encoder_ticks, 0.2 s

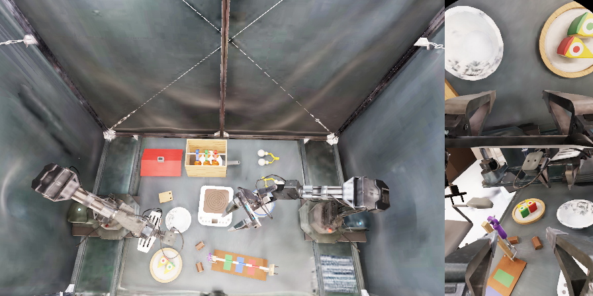R joints -11 -7 44 111 44 -109, -54 -28 224, -49 84 -25, 85 40 -34, 54. L joints -24 -19 50 3 57 -12, -81 270 81, 2 -5 -100, -97 26 -3, 68. Camera -226 7 1233, 43 -1 -90, 2 -100 2
1922,1966,2545,3309,2544,808,54,1775,1832,2616,2083,2693,1912,68

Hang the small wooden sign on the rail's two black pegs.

1922,1966,2545,3309,2544,808,55,1826,1785,2656,2088,2691,1906,69
